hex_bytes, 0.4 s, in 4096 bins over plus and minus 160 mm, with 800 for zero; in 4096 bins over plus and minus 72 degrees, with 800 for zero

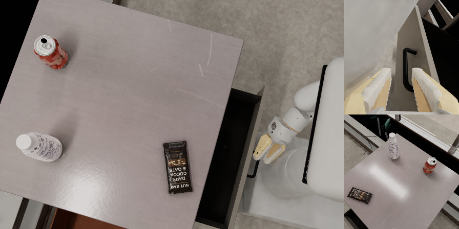R 323 1446 91, -49 47 -74, -83 -50 23, 32. Camera 1067, 0 99 17, 100 0 0

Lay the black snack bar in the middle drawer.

8E5A885068837D18BBCF6
